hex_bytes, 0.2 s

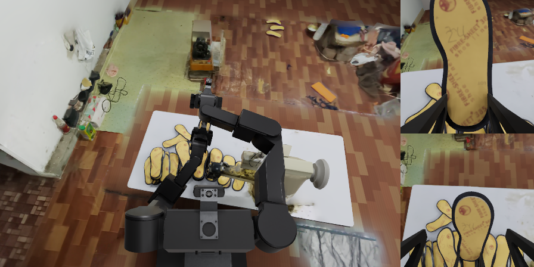R 43 936 714, 0 84 54, 99 6 -9, 99. L 37 1054 640, 15 48 86, 98 7 -21, 49. Camera 1312, 2 86 50, 100 -2 0

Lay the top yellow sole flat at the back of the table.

80080080080080080000070F82F92878A6DA81B9E0
